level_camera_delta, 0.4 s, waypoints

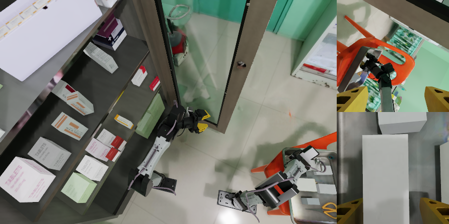R 571 1226 140, 45 89 -4, -8 -1 -100, 52. L 69 971 344, 92 35 18, 21 -82 53, 56. Camera 1273, -12 92 38, 99 13 0

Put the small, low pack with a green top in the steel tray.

R492411492491502498501 L500500500500500500501
